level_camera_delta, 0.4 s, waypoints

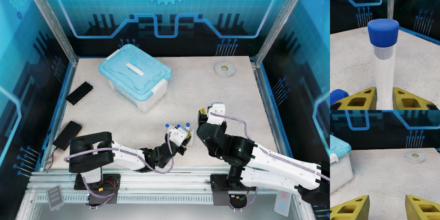R 172 684 391, 1 25 97, 100 -1 -1, 34. L 92 806 354, 63 18 76, 77 -3 -63, 13. Camera 953, 0 87 50, 100 0 0

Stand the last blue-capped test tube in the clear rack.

R500500500500500500501 L501511501499498504487
